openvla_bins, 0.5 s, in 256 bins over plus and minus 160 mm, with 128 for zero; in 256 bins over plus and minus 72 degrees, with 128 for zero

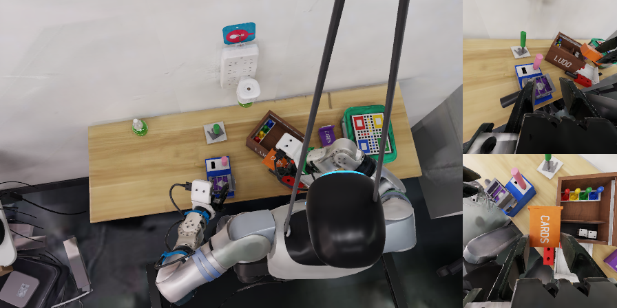R 136 28 1131, -54 8 84, 55 -73 42, 42. L -33 83 1119, 38 -64 66, 92 18 -36, 36. Camera 1220, 0 -27 -96

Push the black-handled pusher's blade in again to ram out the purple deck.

178 129 139 132 140 125 0 106 144 129 102 159 73 115
